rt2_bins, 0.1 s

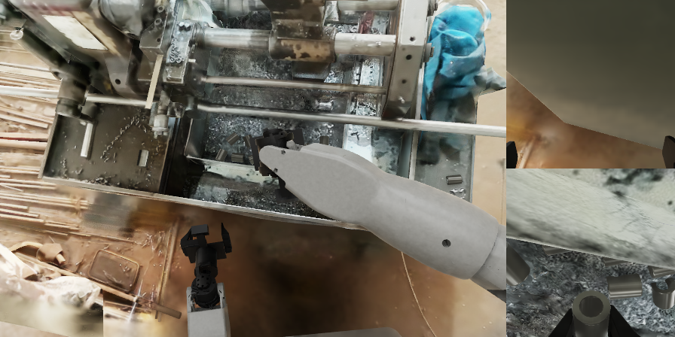R 722 22 90, 30 6 -95, -2 100 6, 20. L 603 295 -204, 78 11 -61, 1 -99 -16, 89. Base. Camera 496 -55 882, 23 17 -96, -13 -97 -20

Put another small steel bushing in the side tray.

0 122 125 146 130 125 128 233 128 128 128 128 128 128 2 128 128 128
